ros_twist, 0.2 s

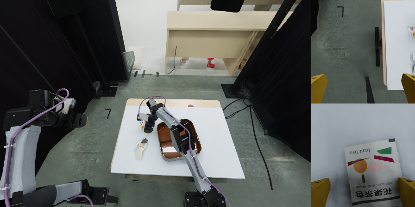R 433 35 19, -6 49 -87, 100 -1 -7, 81. L 278 352 326, 49 -2 -87, -1 -100 1, 93. Camera -46 -70 870, 63 4 -78, 4 -100 -2

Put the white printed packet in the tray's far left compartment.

right_twist: {linear: {x: 0.002, y: 0.008, z: -0.042}, angular: {x: 0.01, y: -0.04, z: 0.01}}
right_gripper: {position: 0.080}
left_twist: {linear: {x: 0.000, y: 0.000, z: 0.000}, angular: {x: 0.00, y: 0.00, z: 0.00}}
left_gripper: {position: 0.093}
